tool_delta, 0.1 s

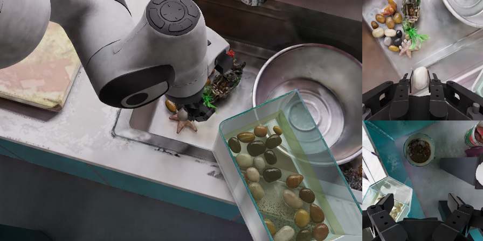R 206 531 -105, 1 100 -1, -59 -1 -81, 85. L 11 827 278, 7 100 -6, 72 -9 -68, 24. Camera 1031, 0 96 29, 100 0 0

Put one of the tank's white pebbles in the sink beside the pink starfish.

L502500563501501496476
